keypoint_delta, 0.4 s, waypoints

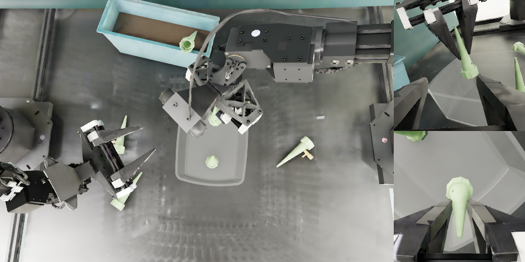R 21 566 177, -13 98 -15, -67 2 74, 13. L -120 542 113, 89 -10 44, 45 25 -86, 43. Camera 686, -3 97 24, 100 3 0

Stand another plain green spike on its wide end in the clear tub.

R498518501491501515509499497 L496500502502503495499500503
